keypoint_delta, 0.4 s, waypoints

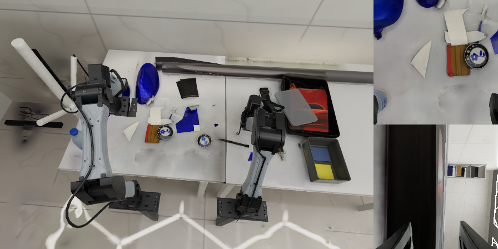R 466 850 568, 95 15 27, 14 -99 4, 43. L -243 645 438, 3 90 44, 100 1 -9, 98. Camera 931, 0 87 50, 100 0 0

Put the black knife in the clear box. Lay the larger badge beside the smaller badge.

R434463436454562521470567569 L520571495524486493534486543
